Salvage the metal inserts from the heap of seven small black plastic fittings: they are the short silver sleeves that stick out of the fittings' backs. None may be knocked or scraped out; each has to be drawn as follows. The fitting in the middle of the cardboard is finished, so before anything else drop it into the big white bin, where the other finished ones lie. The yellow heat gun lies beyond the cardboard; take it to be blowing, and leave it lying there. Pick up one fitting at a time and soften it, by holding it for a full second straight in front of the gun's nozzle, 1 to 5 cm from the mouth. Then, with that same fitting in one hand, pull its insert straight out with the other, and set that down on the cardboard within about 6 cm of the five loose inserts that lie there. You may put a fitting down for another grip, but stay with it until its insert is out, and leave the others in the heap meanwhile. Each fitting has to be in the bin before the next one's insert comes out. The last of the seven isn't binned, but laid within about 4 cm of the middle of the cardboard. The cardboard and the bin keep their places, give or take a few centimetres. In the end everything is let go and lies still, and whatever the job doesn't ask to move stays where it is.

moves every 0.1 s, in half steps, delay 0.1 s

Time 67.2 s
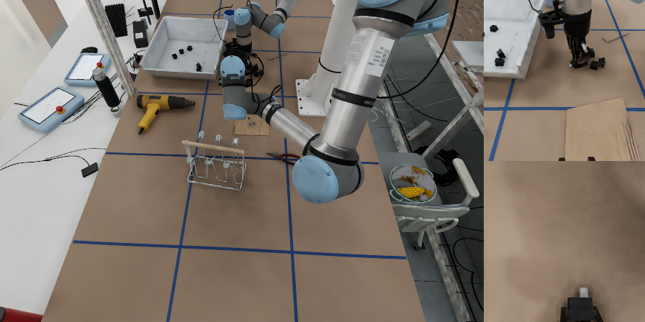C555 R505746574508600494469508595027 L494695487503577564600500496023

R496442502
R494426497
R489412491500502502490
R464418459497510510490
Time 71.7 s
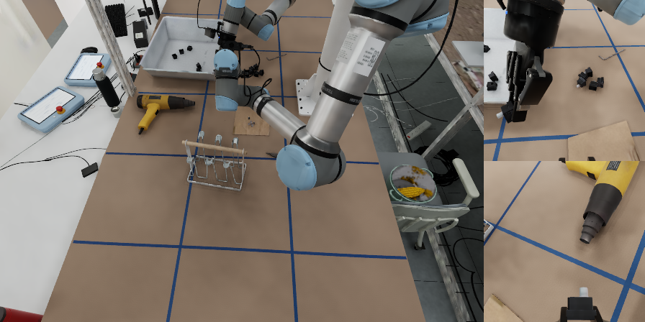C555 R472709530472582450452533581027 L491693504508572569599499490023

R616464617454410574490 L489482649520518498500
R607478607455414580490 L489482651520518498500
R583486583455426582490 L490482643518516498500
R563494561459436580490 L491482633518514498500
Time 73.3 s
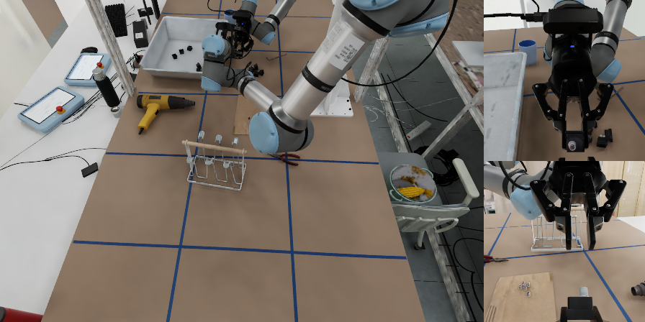C555 R492703549479538410403500523026 L488689538519560577597500476023

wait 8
L500504504
L501506508498500500500
L504518522496500500500
L507530538
L510538547
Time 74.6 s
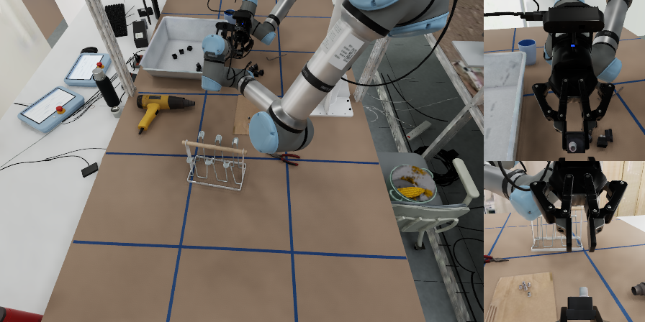C555 R492703549479538410403501523026 L489690539519561577597500476023

L513544553
L512540549
L510534541
L509526531
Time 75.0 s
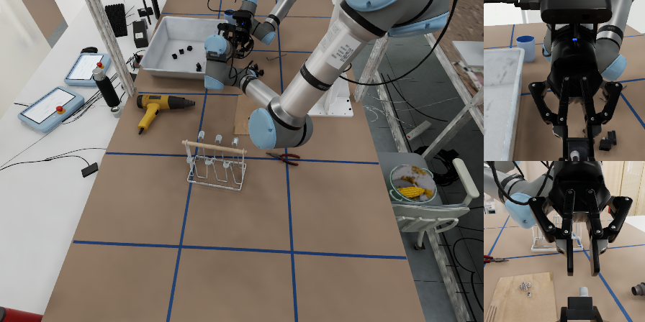C555 R492702549479538410403501523026 L490695544519562576597500476023

L506518524
L505510516498500500477
L503506510498500500477
L502504506498500500477
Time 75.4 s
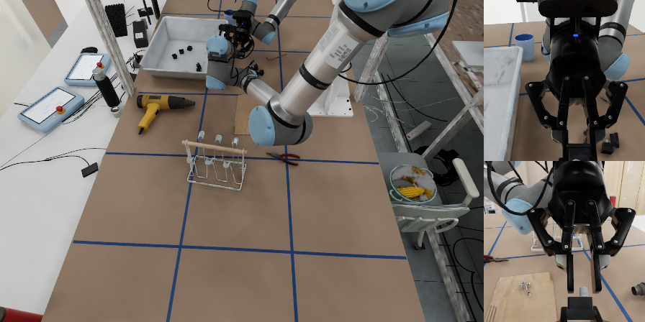C555 R492703549479538410403501523026 L490697547519562576597500476023

L500502504
L500500502500500502489
L500498502500500502493
L500498502500500502493
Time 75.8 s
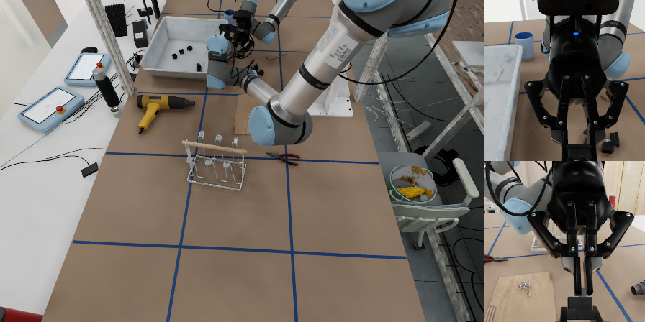C555 R492703549479538410403501523026 L490698548519563576597499476008

L502498502500500500493
hold
hold
L502498498
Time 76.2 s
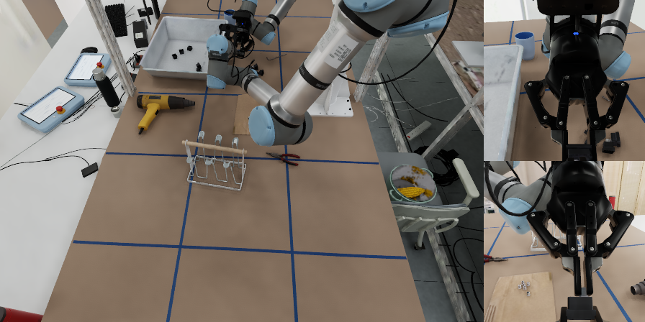C555 R492703549479538410403500523026 L490698548518563576597500477008

L502496498
L499494494
L499490488
L496484482
L496480476
L495472460
L493466444496500500493
R494500502504502498490 L501474416484498501493
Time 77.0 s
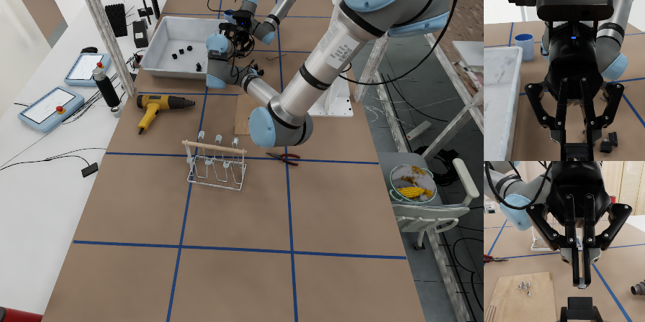C555 R492703549479538410403501523026 L491696546519563576597500476008

R487500507505502494490 L513480393472496502493
R450500526518508480490 L526496361456492504493
R414502547529512467490 L539508338444490505493
R370504571546522454490 L547538319434488508493
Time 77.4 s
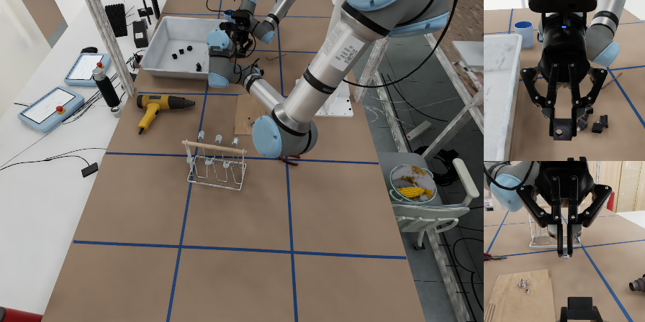C555 R490703550479542412403503525026 L492693534517570569597498478008

R335506590557528443490 L552564307430488508493
R312516606565538436490 L555596299426486508493
R301524615571544434490 L559620296426486508493
R295538620573550436490 L559634296427486510493
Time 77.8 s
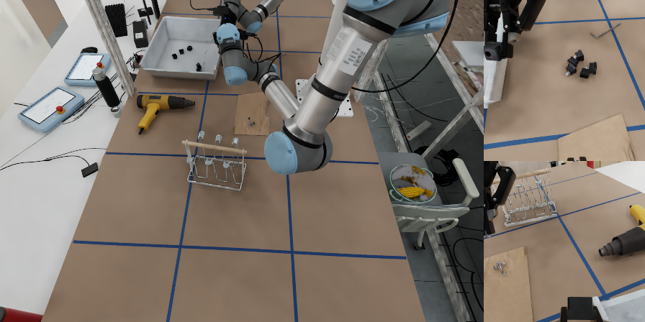C555 R472705559482565426408516537026 L497700513511587548599496484008

R294546622575554439490 L559642296427486512493
R303560617576558445490 L556646307431486512493
R313574612578560449490 L553648319435486512493
R353606593579562455490 L542646356449490510493
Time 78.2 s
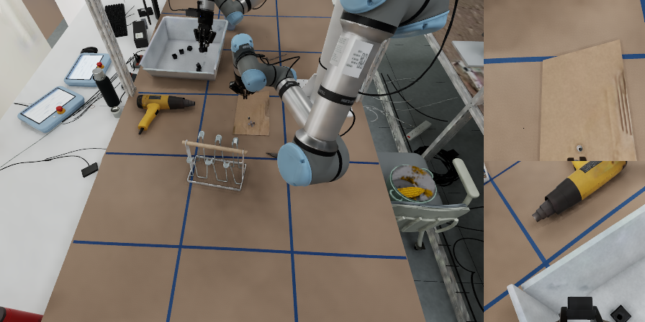C555 R447711573488588454424522562026 L504717489505598520600497491008

R392636573579562461490 L531644393462492507493
R434650550568554470490 L518628432476494506493
R466658531556544477490 L511616459486496503493
R487630515539530485490 L506590477494498502493
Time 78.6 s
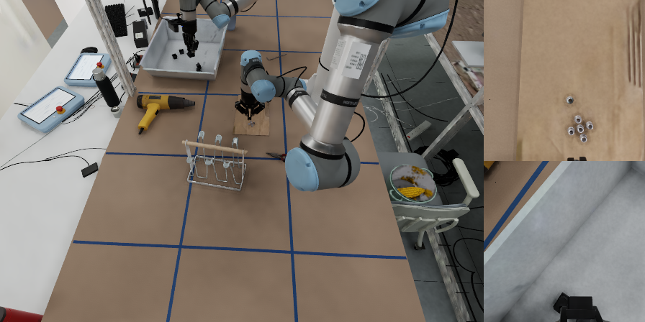C555 R432724582495598483443512582026 L508732476501600503600499495008

R497600508525518492490 L503570488
R500562502514510495490 L501552492
R502536500508506497490 L500540496
R502518498 L500528496
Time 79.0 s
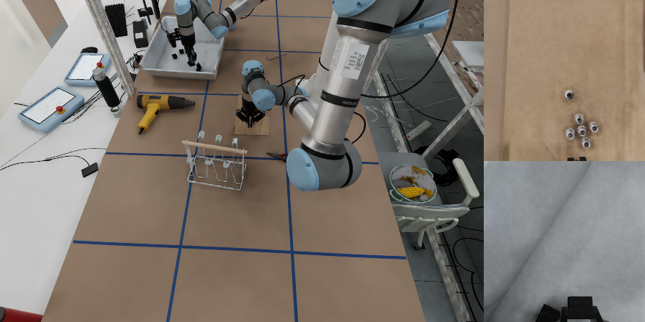C555 R430739585500600499455501589026 L509743473500600500600500496008

R502510498 L500518498
R502506498 L500510498
L500506498
hold
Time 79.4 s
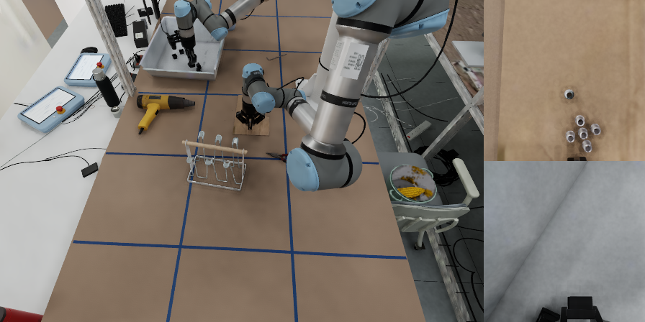C555 R430741585501600500456500590026 L509745473500600500600500496008

hold
hold
hold
hold
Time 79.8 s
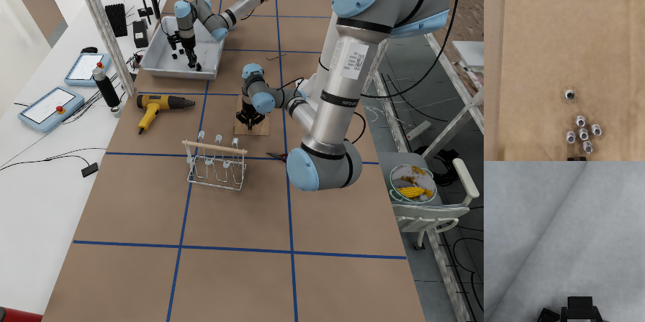C555 R430741584501600500456500590026 L509746473500600500600500496008

hold
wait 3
R500498500500500500514 L500498502500500500514
R500498500500500500512 L498498500500500500509
R500490500500500500512 L498492500500500500509
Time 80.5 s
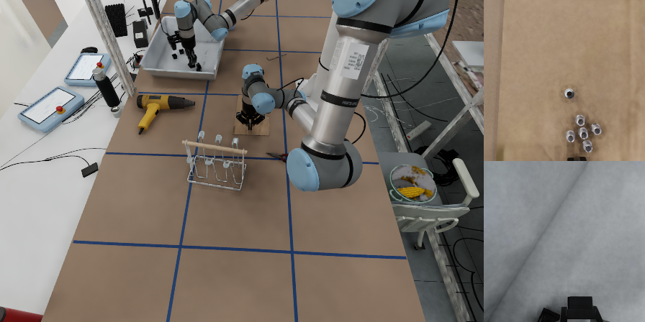C555 R430741584501600500456500590026 L509746473500600500600500496008

R500482502500500500512 L498486500500500500509
R500442502500500500507 L498466502
R502406504 L498448502
R528368502 L500434502
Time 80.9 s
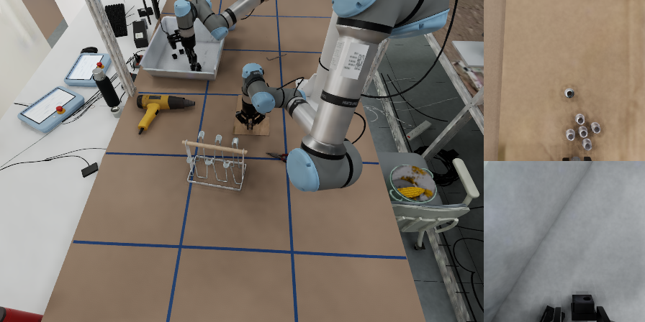C555 R430738584501600500455500589038 L509744473500600500600500496016

R556344495 L500426500
R607360487 L494408504506500499500
R651384479 L491392507512500499500
R686424474 L478376520530500499500
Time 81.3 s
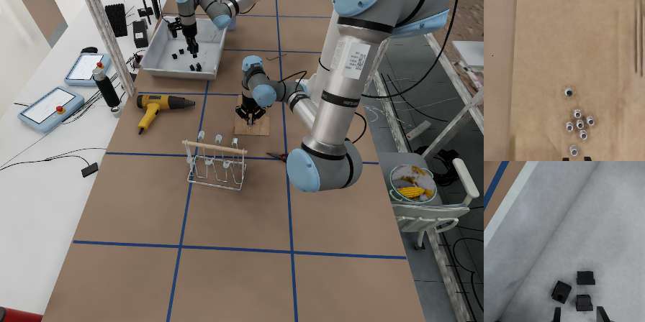C555 R436722582501600500455500589038 L509736473500600501600500496016

R712456468 L464364531546500498500
R726478467 L452356544562500499507
R730490467500498500500 L442350553574500498507
R734496466504480498500 L438348555582500497507
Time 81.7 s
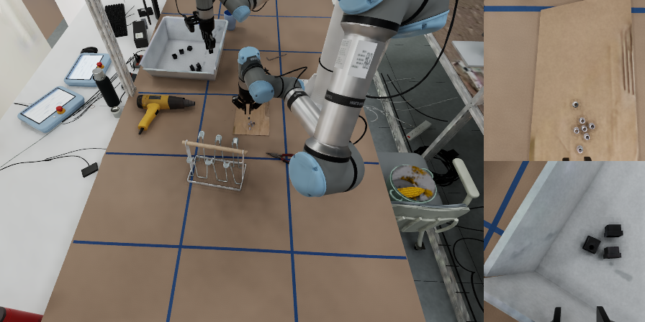C555 R460715578501600500455500589038 L505720477501598518600500496016

R734498466508464497500 L436348556586500497507
R734502466515430491500 L444370547576500498500
R734506466521402486500 L451390540568502498500
R714532470523392482500 L466424525548502498500
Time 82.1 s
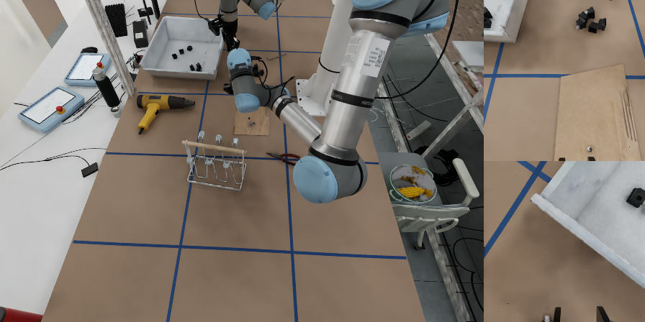C555 R488714574502600503443498582038 L497703484502587550600500497023

R696556473522388480500 L477452518532502499500
R647576482517412483500 L487472509518502500500
R605588487511436487500 L492486505510500499500
R564574493507462491500 L496494502
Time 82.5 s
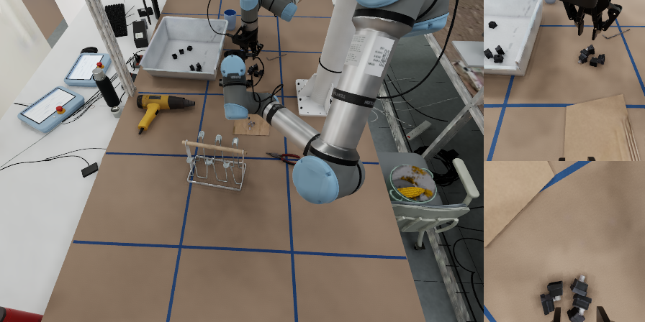C555 R512720570505599514413498550038 L494696487502577563600500496023

R536556497504478496500 L496496502
R518536500502490498500 L498498500
R508522501
R504512502
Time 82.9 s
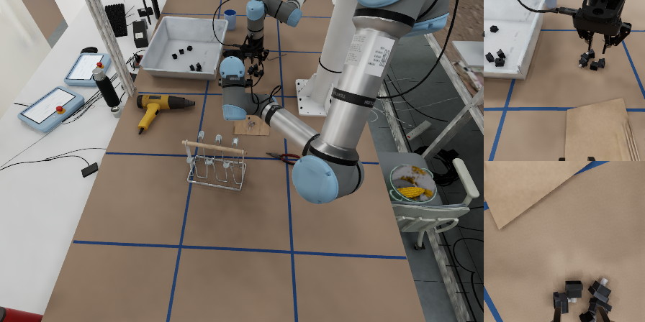C555 R518727569506598516408499539038 L493695487503576565600500496023

R502508502
R500506502
R500504502
hold
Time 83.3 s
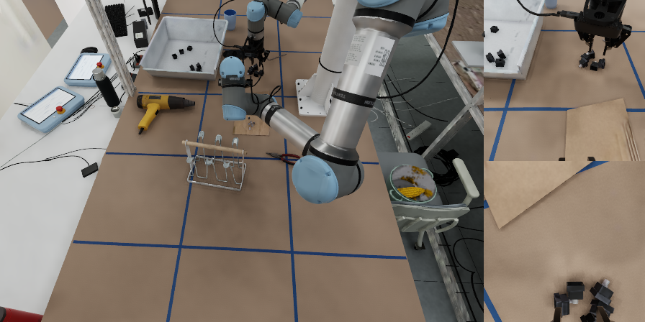C555 R518728569506598516408499538038 L493695487503576565600499497023

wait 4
R498500498
R498502494
R495522488
R493540483
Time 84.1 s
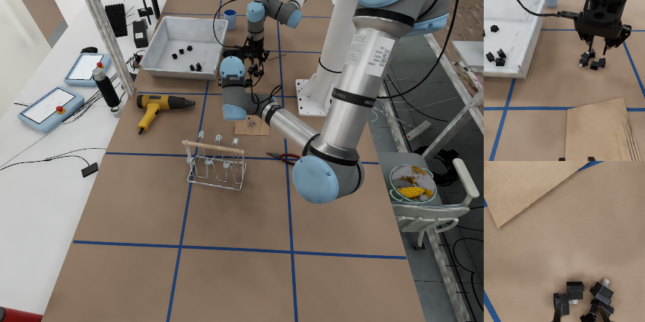C555 R518728569506598517408499538038 L493695487502576564600500497023

R495564484
R497582490
R500584496
R502582504
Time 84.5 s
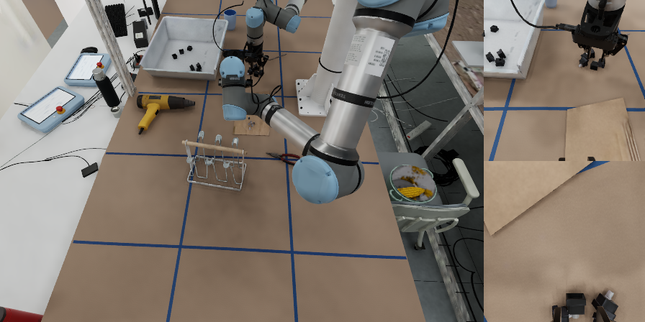C555 R517735568506598517408499538038 L493695487503576565600500497023

R503570508
R503556508
R502540506
R502528504
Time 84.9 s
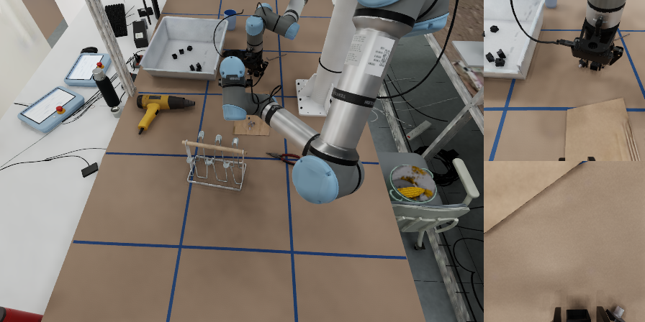C555 R517744568506598516408499538038 L493695487503576565600500497023

R502516502500498500462
R500510502500498500462
R500506500500500500462
hold
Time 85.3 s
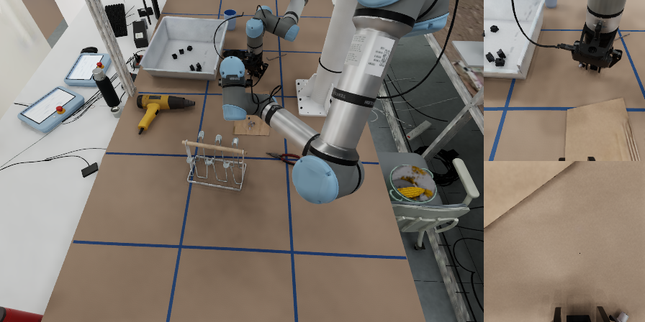C555 R517746569506598516408499538038 L493695487503576565600500497023

R500502500500500500476
R500502500500500500476
R500496500500500500476
R500492500
R500480500
R500466498
R500452496
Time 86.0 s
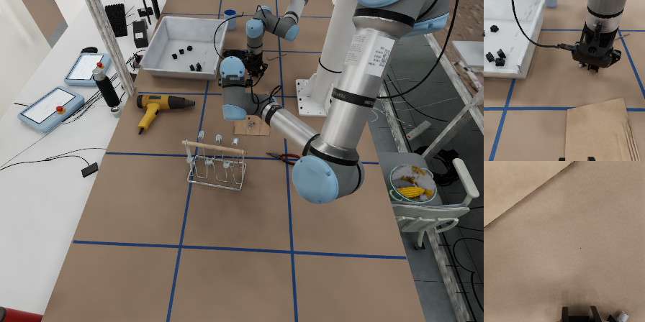C555 R518746569506598517408499538024 L493695487503576565600500497023

R498442496
R491426491498504502490
R487414487498508504490
R457420462491528513490
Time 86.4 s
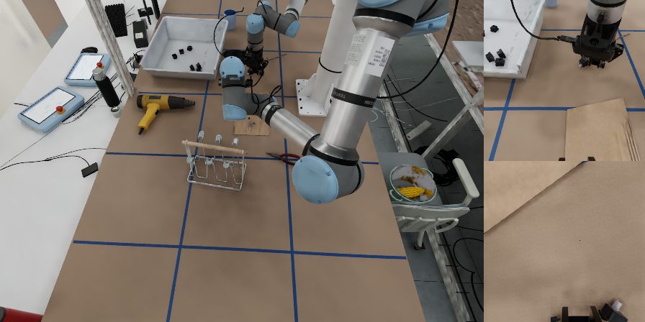C555 R518740568506598517408499538024 L493695487503576565600500497023

R429430438486550521490
R388450405477578532490
R357468378467598539490
R336482361459614540490
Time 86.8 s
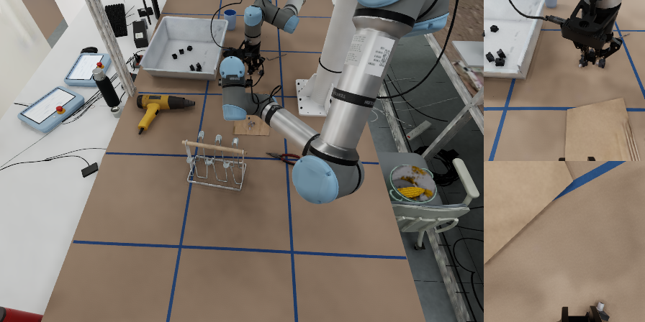C555 R510732562501599511416495555024 L493695487503576565600500497023

R323488348453622540490
R316492345447626535490
R312492341440626531490
R312498341444610525490
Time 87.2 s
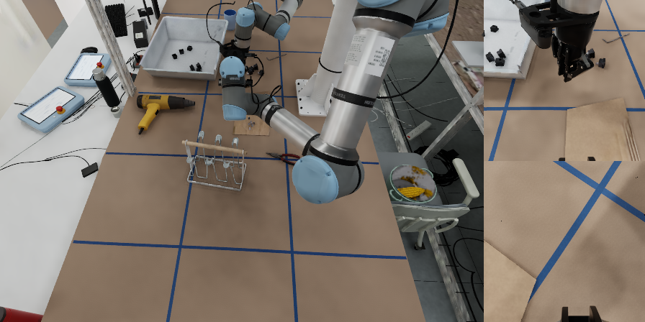C555 R490731544486599496453497588024 L493695487503576565600500497023

R312502341447594518490
R314520343461566511490
R318534347475544508490
R336544367484524503490
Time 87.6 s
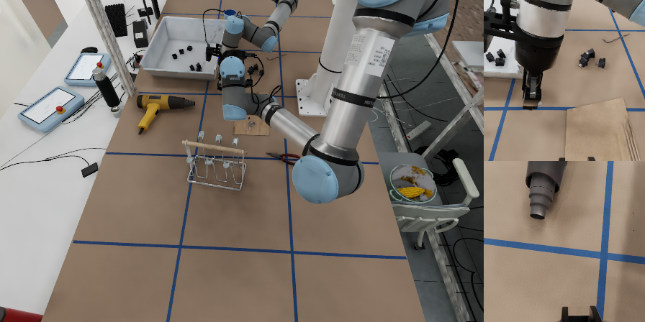C555 R468732525473595484492514599024 L493695487503576565600500497023

R356550390492512503490
R389542423496506500490
R416532453
R446520474
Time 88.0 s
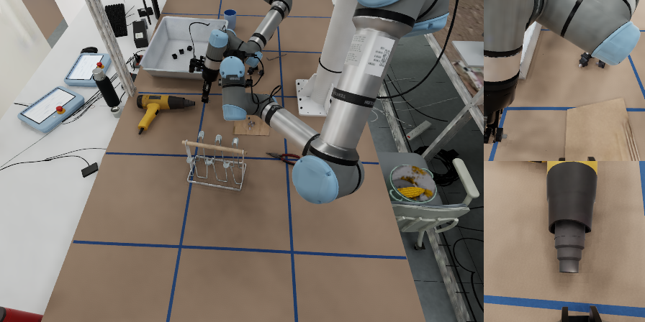C555 R450739511471594482499519598024 L493695487503576565600500497023

R465510487
R479502494
R488498495
R492496497
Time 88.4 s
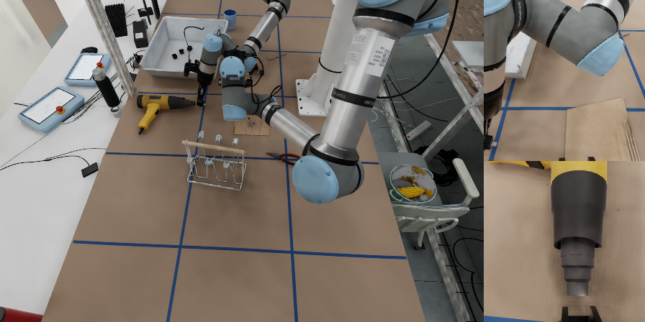C555 R446741509471594482500519598024 L493695487503576565600500497023

R494494497
R496494498
R498496498
hold
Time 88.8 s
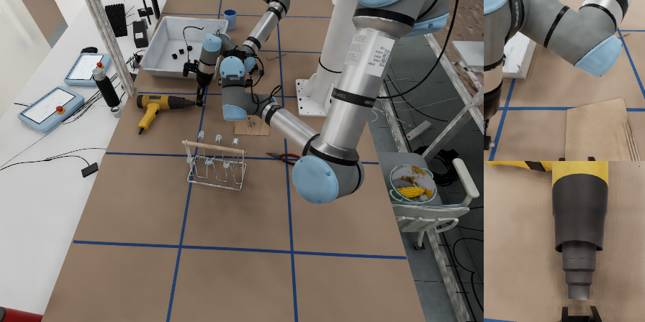C555 R445741509471594482500519598024 L493695487503576565600500497023

hold
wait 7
R504494506
R511486509
R534450527498504500490
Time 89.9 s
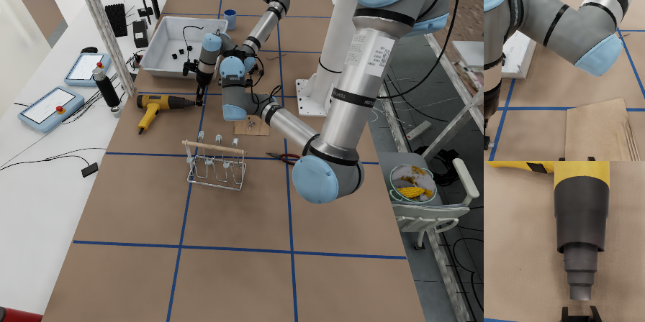C555 R445740509471594481500519598024 L493695487503576565600500497023

R558418543494510499490
R588390563479530492490 L500500504
R611370579464550483490 L499502506
R626388590445574472490 L496504528498504502500
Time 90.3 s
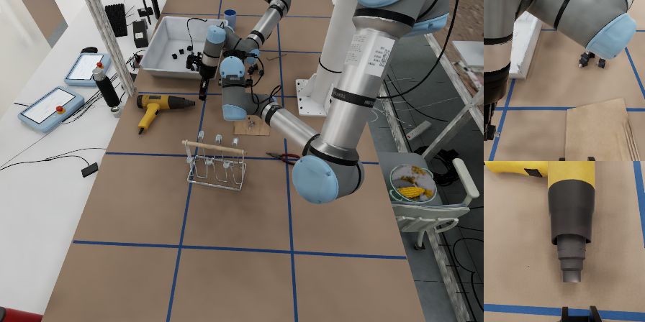C555 R449734512470594481502521598024 L493695487503576565600500497023

R635410597433594462490 L496508550498508502500
R639440601426606452490 L493516581496512500500
R641462600421612444490 L491520607496514500500
R643478598420612434490 L491522625494516501500
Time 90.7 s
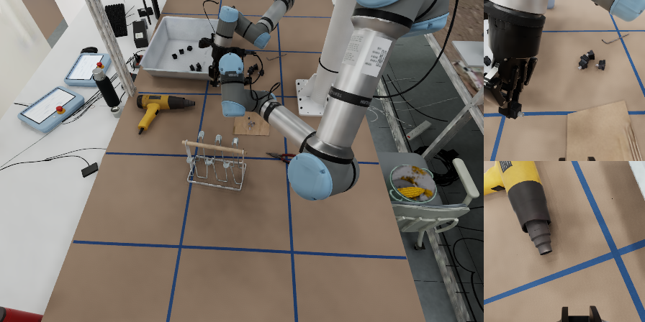C555 R466721524473590466542543580024 L493696492504577564600500494023

R647488596420612429490 L489524635494518501500
R634492587421608420490 L490524641494520501500
R621494578423606416490 L490526645496520500500
R589494557426598412490 L490524641496520500500
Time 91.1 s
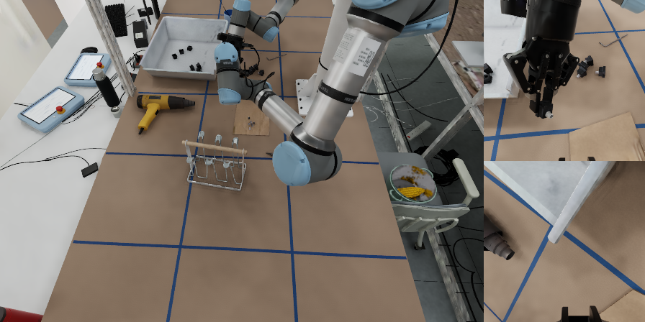C555 R483719535477582448583545535024 L491698508508578562599501487023

R563496539430592412490 L492524637496520500500
R538496523443572424490 L493520613496516500500
R521500514455556438490 L496516591498512498500
R511500507470536458490 L499512560498508498500
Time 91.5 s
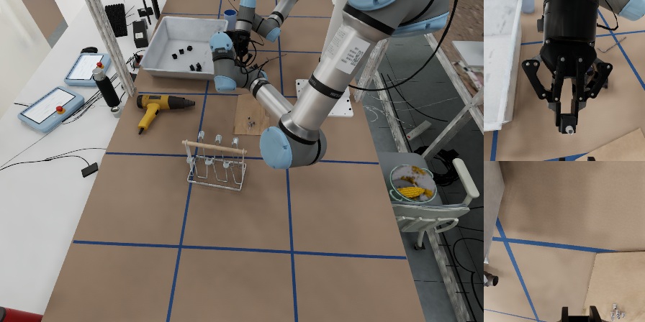C555 R491718540481573434598519493024 L490701522512579560598501480023

R504500506482522475490 L499508536
R500500504491512487490 L502506520
R500502502496506494490 L501504510
L502502504
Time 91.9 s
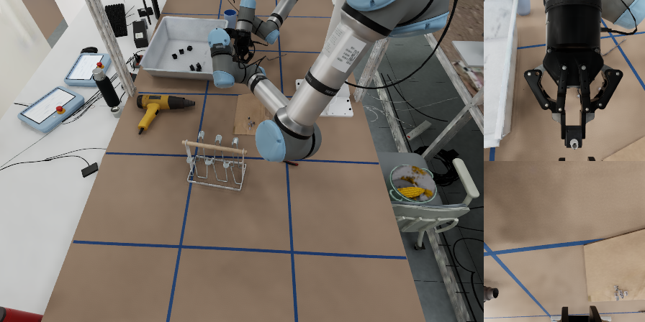C555 R492718541483567428597501477024 L489702529514579559597500477023

L502502502
hold
hold
hold
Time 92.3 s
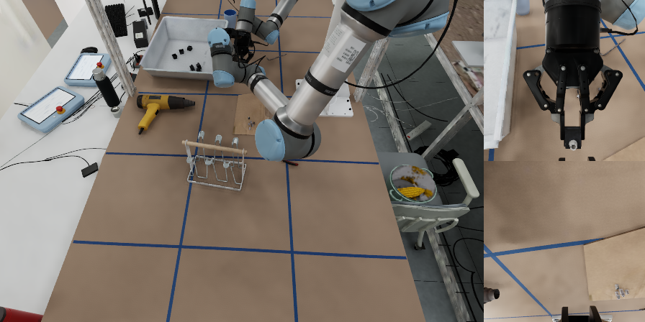C555 R492718541482567428597500476024 L489702530515579559597500476023

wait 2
L502504502
L502508506498500502500
L506524518496500502500
L506538528494500502500
L509548535
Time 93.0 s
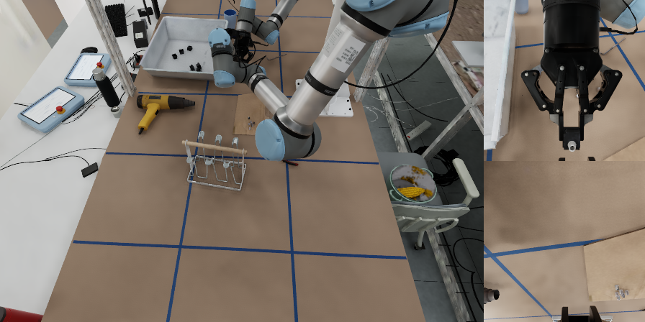C555 R492718541482567428597500476024 L490703530514580558597500476023

L509556539
L507550536
L507544532
L504532524
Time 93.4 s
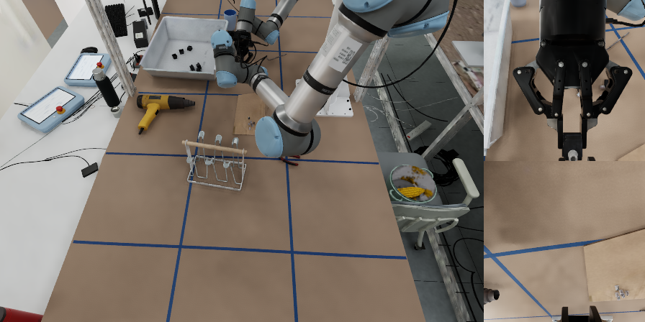C555 R492718541482567428597500476024 L491709534514581557597500476023

L504522518
L501514512500498502477
L501508508500498502477
L500504504500500502477
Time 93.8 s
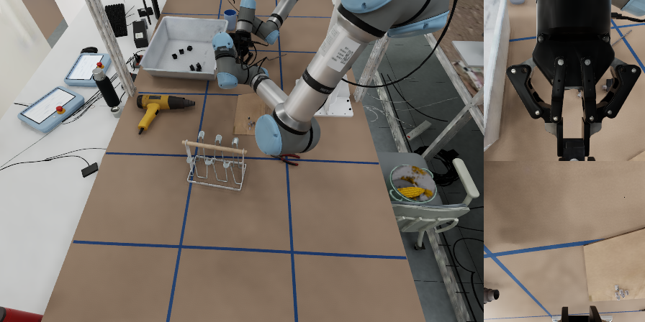C555 R492718541482567428597500476024 L492713537514581557597500476023

hold
L498500502502500500489
L500500502502500500493
L500498502500500500493
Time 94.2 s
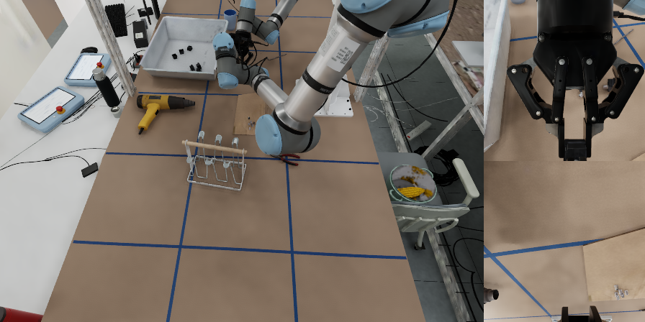C555 R492718541483567428597500476024 L492713537513581557597501476008

L500498500500500500493
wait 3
L500496498
L499492494
L499486492
L497480486
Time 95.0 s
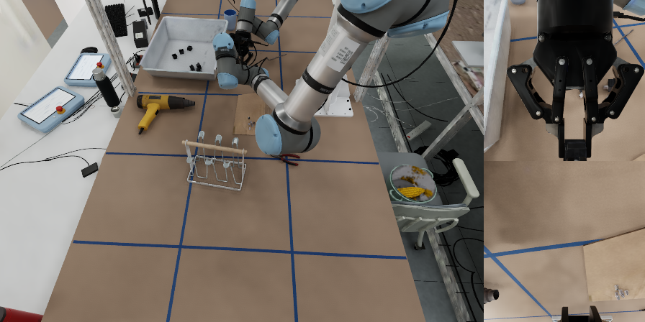C555 R492718541482567428597500476024 L492713537513581557597501476008

L496474482
L497462470498500500493
L498454458496498500493
R495496508504496502490 L512464429482494502493
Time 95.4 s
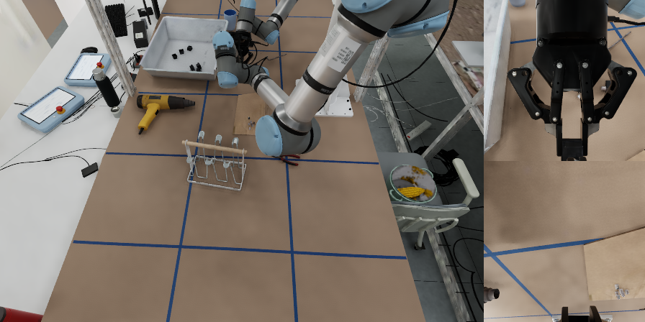C555 R492718541482567428597500476024 L492710536514581557597501476008

R489492515508494503490 L530472407470492503493
R462478545523480514490 L554498377456486504493
R434466576538466523490 L572520353444484505493
R401468615555446533490 L587556338436480505493
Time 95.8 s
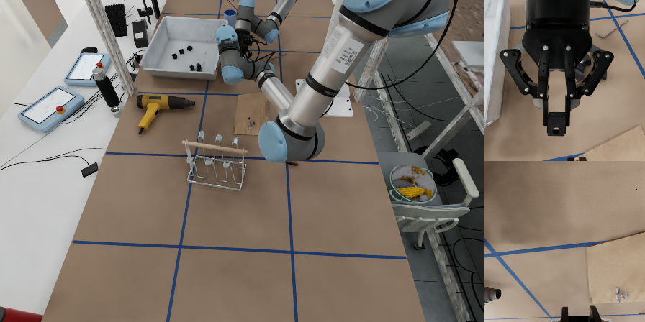C555 R490717543483569430598503479024 L495707526511587549598499479008

R378470643568430540490 L596586325430480508493
R361478662576416540490 L596610325431480510493
R352486675579406537490 L596626325431480510493
R349490681581398529490 L580634353443482511493
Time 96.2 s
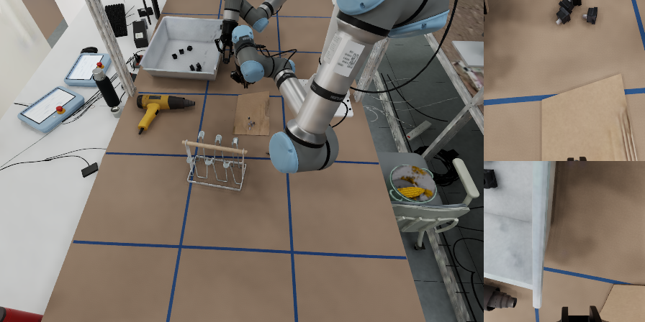C555 R476714559487584447597521509024 L506716507505597524599497488008

R345492684580394523490 L564638380453486508493
R343502688577390514490 L543630418468490507493
R342506692577388508490 L526622448480494504493
R356540675568398500490 L513600469488496503493
